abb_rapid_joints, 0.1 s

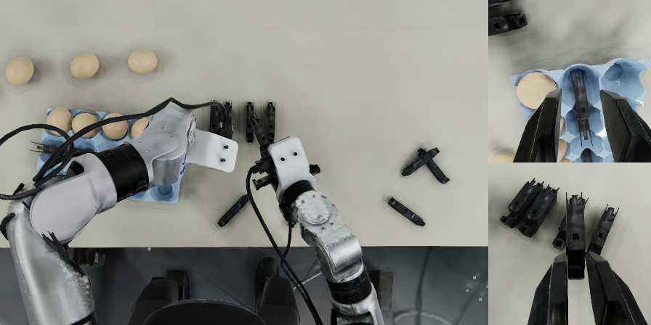R joints -20 -22 9 -30 32 66 -3, 315 -90 44, 74 35 -57, 41 -91 -2, 14. L joints -120 37 -113 8 -49 41 -54, 294 57 79, -1 1 -100, -98 22 1, 30. Camera 152 -2 864, 17 -6 -98, 0 -100 6
T_ROB_R: MoveAbsJ [-19.7,-22.4,9.0,-30.4,31.8,66.3,-2.8], vmax, fine, tool0;
T_ROB_R: g_MoveTo 13.5;
T_ROB_L: MoveAbsJ [-120.3,36.9,-113.4,8.3,-48.6,41.1,-54.0], vmax, fine, tool0;
T_ROB_L: g_MoveTo 30.0;

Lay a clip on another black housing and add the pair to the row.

T_ROB_R: MoveAbsJ [-20.4,-15.7,4.9,-29.2,30.5,69.1,-12.3], vmax, fine, tool0;
T_ROB_R: g_MoveTo 0.0;
T_ROB_L: MoveAbsJ [-121.7,29.0,-117.0,11.9,-49.0,51.5,-55.5], vmax, fine, tool0;
T_ROB_L: g_MoveTo 29.3;
